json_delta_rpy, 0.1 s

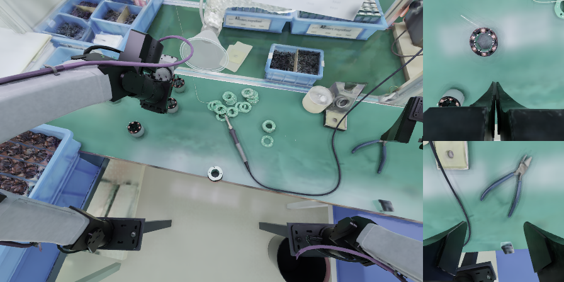R 242 -480 140, 47 -13 -87, -26 -97 0, 86. L 361 165 86, 46 -13 -88, -30 -95 -2, 0. Camera 52 1 556, 39 3 -92, 3 -100 -2

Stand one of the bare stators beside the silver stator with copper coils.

{"right": {"grip": 1.00}, "left": {"position": {"x": 4.7, "y": -0.3, "z": 0.0}, "rotation": {"roll": -0.2, "pitch": -0.1, "yaw": -0.4}, "grip": 0.16}}
